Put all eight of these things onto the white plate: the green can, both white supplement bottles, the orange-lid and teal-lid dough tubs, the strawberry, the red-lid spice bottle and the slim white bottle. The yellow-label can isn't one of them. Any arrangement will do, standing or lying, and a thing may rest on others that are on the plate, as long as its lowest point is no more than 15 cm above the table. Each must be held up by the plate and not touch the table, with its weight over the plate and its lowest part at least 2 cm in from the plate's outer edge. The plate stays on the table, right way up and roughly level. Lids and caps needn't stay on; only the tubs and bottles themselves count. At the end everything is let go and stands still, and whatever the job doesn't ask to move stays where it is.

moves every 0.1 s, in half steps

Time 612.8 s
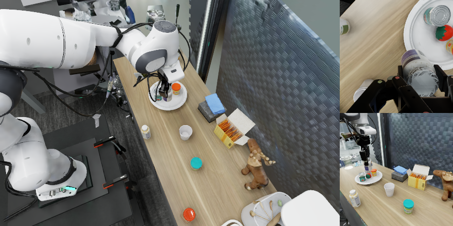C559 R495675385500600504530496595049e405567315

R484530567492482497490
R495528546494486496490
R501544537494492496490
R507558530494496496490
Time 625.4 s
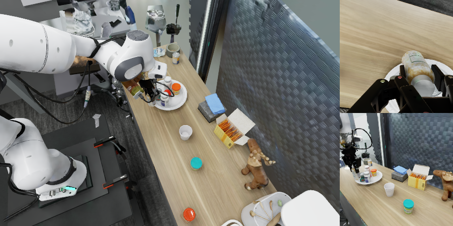C559 R475684385502600501436501577043e396564312

R511460585498482505490
R511458587498480505490
R512458585498480505490
R513460586497482503490
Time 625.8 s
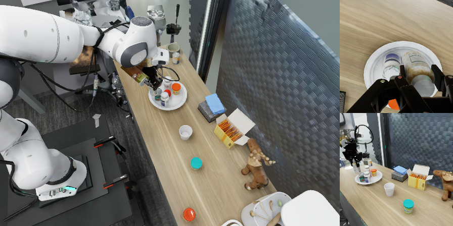C559 R477680398501600501429500571043e401566318

R514462588497482503490
R515466586497484503490
R517478580496486502490
R522488576495486503490
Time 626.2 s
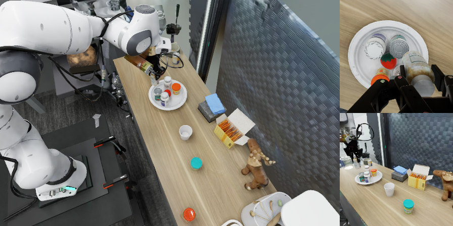C559 R479678412501600503424499565043e407570324

R521502561494488501490
R521512550496492500490
R520532533496494500490
R520546524
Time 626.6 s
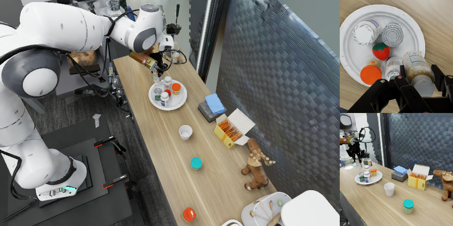C559 R482684420500600502422499562043e413574330

R519556513
R517554508
R514546502
R514532498
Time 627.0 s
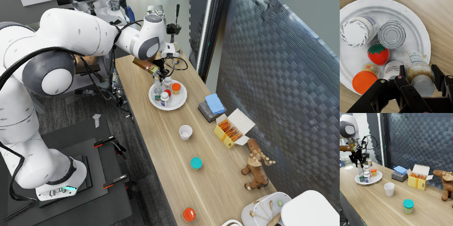C559 R483695421499600501421498562043e417578335

R513516494
R512506492
R510500489
R508498488
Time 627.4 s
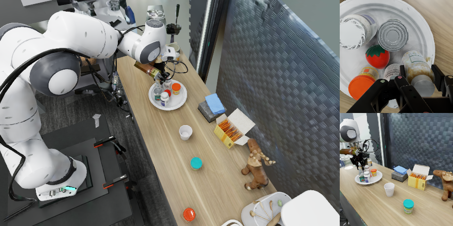C559 R483700421499600501421498561043e419580336

R507500486
R506500484
R505500482498500496490
R503498483
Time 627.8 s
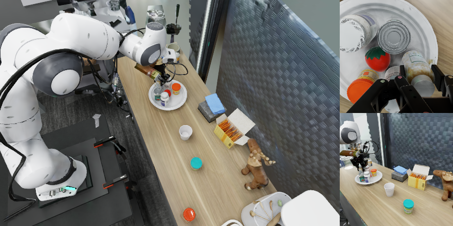C559 R483702421498600501421498561043e420581337

R504492485
R505488487
R503486488
R503486488
R503486488
R503486488
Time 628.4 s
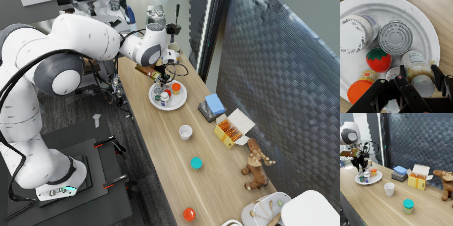C559 R484703420499600500421499561043e420581337

R501484488
R499484489
R498484492
R497486495
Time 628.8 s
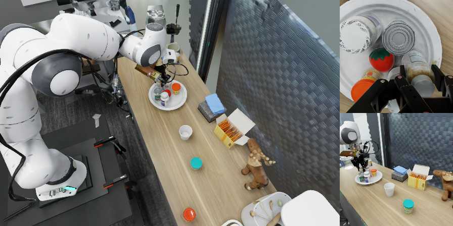C559 R484702420500600500421500561043e420580336

R497490497
R497496497
hold
R498504501
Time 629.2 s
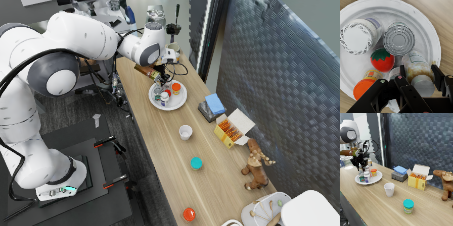C559 R484701419500600500421500561043e419579335

R501504502
hold
R502502504
R502502504
R502502504
R502502504
hold
R504508505
R505514506
R505520506
R504524505
R505522506500500500514
